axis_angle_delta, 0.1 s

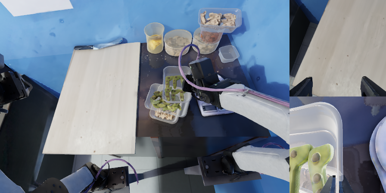R 340 -172 112, 65 5 -76, -22 -94 -26, 3. L 258 379 358, 54 14 -83, 24 -97 -1, 46. Camera -2 1 703, 46 5 -89, -11 -99 -11

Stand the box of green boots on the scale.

right position: 0.2 -3.4 0.7; rotation: 0.06 -0.80 -0.60 1.8; gripper: 0.0
left position: 0.0 0.0 0.0; gripper: 4.5
